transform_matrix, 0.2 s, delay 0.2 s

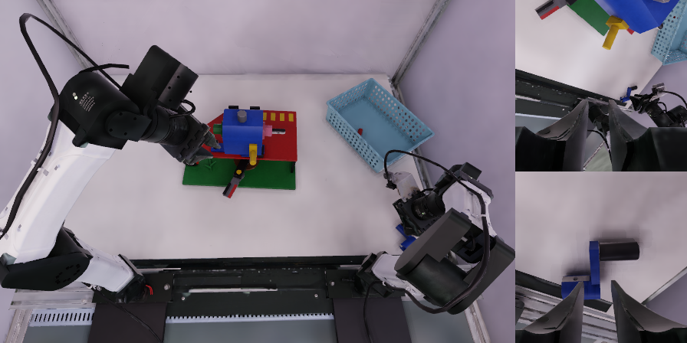R 142 -452 51, 14 8 -99, 54 -84 1, 26. L 224 75 348, 45 -26 -86, 56 -66 49, 17. Camera -89 -10 837, 47 -2 -88, -2 -100 1
right matrix: 0.826 0.544 0.145 0.142 0.539 -0.839 0.080 -0.452 0.164 0.012 -0.986 0.051; gripper: 0.026
left matrix: 0.695 0.565 0.445 0.224 0.703 -0.662 -0.259 0.075 0.148 0.493 -0.857 0.348; gripper: 0.017

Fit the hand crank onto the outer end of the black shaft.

right matrix: 0.827 0.544 0.143 0.142 0.538 -0.839 0.077 -0.450 0.162 0.013 -0.987 0.027; gripper: 0.025
left matrix: 0.695 0.566 0.444 0.224 0.703 -0.662 -0.258 0.075 0.148 0.491 -0.858 0.348
